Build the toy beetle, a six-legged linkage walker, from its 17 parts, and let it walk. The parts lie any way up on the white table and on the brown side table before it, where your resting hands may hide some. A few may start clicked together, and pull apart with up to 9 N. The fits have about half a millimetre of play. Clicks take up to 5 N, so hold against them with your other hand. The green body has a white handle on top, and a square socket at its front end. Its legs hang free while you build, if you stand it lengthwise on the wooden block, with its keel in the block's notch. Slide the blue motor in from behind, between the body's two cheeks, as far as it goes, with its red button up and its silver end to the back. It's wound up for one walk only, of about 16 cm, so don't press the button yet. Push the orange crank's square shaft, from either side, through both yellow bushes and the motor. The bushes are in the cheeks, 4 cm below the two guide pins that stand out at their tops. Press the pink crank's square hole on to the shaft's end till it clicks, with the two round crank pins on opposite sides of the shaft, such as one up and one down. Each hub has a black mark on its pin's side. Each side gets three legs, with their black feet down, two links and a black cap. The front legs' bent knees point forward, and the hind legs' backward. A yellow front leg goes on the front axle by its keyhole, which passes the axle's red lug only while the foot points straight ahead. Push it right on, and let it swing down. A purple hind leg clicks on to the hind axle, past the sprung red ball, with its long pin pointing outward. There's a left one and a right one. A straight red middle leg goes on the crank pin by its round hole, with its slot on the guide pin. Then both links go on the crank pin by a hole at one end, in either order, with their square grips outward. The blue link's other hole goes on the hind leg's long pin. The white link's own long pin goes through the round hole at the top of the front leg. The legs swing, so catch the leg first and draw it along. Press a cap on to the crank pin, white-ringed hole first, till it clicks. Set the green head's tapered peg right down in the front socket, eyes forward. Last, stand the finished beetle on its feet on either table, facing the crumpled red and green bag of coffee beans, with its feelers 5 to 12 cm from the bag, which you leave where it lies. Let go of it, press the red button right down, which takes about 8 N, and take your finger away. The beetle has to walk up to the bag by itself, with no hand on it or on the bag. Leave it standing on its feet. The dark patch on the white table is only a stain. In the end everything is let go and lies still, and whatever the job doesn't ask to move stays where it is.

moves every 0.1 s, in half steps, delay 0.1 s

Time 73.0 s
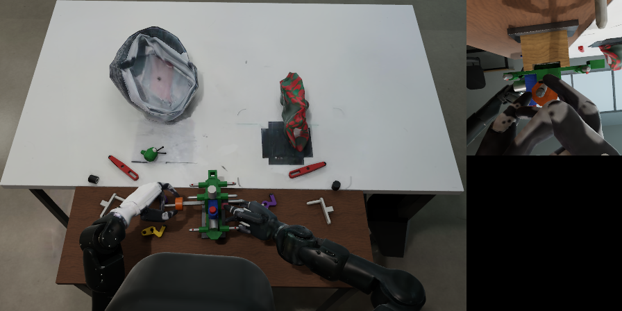C561 R495750352428459556508575566031e586728292 L464748353596529499505489599030e431759277

L506500499
hold
Le512500501
Le512500501
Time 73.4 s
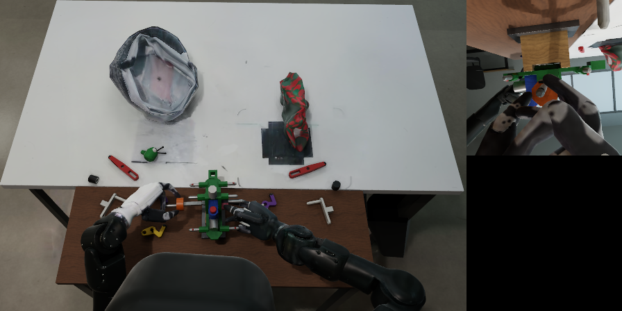C561 R496750352428459556508575566031e586728292 L465749353596529499505490599030e432759277

L504498501
hold
hold
hold
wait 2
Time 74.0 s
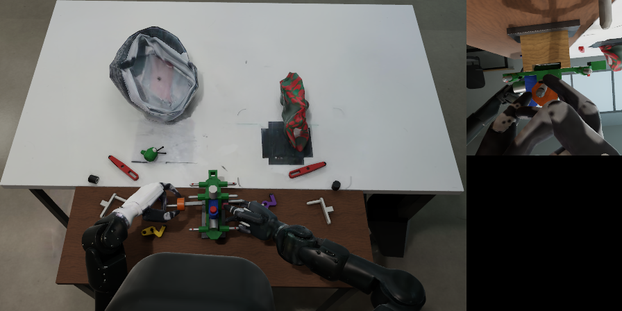C561 R496750352428459556508575566031e586728292 L465749353596529499504490599030e433759277

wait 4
L506500499
L513500499
L514500500
L512500501
